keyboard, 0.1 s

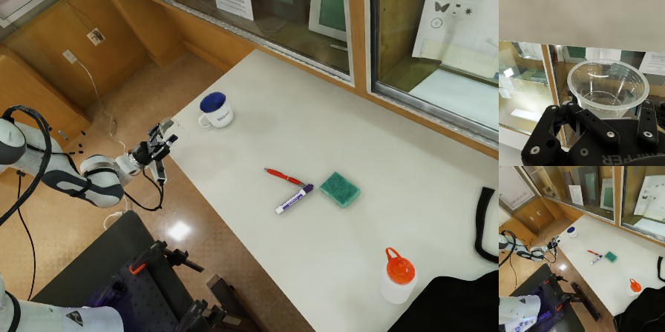R -487 609 648, 91 -23 34, -35 1 94, 75. Camera 700, -28 78 56, 94 33 0

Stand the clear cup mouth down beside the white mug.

> f3
